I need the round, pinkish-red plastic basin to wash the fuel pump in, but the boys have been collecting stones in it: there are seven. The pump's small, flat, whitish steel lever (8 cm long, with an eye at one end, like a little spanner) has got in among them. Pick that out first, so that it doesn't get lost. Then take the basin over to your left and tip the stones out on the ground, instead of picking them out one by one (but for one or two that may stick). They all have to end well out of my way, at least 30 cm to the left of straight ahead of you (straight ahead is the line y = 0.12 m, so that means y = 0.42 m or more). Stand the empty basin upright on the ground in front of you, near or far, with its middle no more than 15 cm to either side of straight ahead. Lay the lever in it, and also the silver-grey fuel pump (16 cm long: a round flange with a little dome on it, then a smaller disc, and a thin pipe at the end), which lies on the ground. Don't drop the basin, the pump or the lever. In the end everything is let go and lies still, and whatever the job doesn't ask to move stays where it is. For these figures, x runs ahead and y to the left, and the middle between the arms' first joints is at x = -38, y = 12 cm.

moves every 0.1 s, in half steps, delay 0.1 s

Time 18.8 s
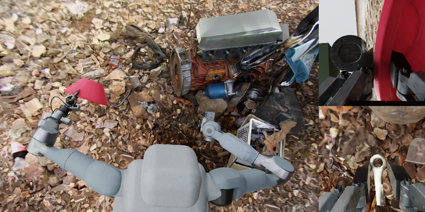C569 R577834351507591541599500483024e639747263 L371810399538523590492597479017e376718293

L494496498
L496498498
hold
hold
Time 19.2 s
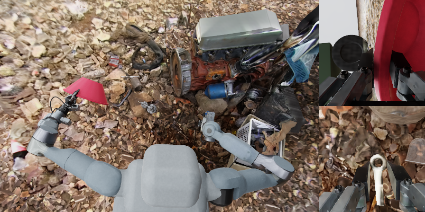C569 R577834351507591541599500483024e639747263 L370809399538522590492598480017e376718293

hold
L520490518496504502490
L539480537490510505490
L552470548490512505490
L556470550490512505490
L562474543486510505490
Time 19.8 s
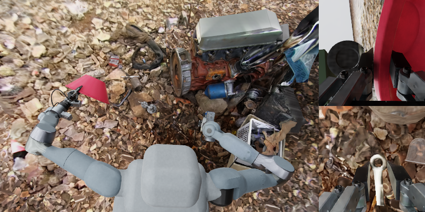C569 R577834351507591541599500483024e639747263 L376806405542529586487596474017e377713294

L562474541485510507490e502462500
L567476537483508509490
L571476536481508510490
L576486524477504510490
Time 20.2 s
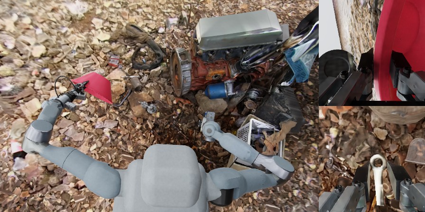C569 R577834351507591541599500483024e639747263 L387803412543543579478590462017e377705294

L579498514473502514490
L580508496469498517490
L581510487467496517490e510458503
L578510478467494515490e512464505
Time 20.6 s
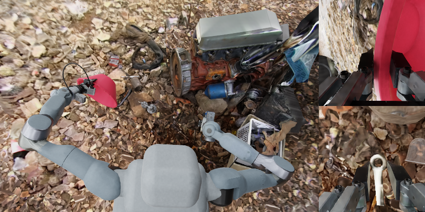C569 R577834351507591541599500483024e639747263 L400804414536564568470577444017e380695296

L576510474469492513490
L574512468469492515490
L567518462467490515490
L563526457465488513490
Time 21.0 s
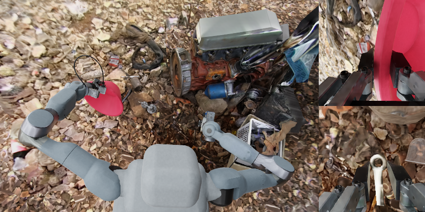C569 R577834351507591541599500483024e639747263 L412808408522581554469558425017e385688300

L559528455467488513490
L554532453467488511490e540492543
L552536450467486511490e540500545
L550536450469484509490
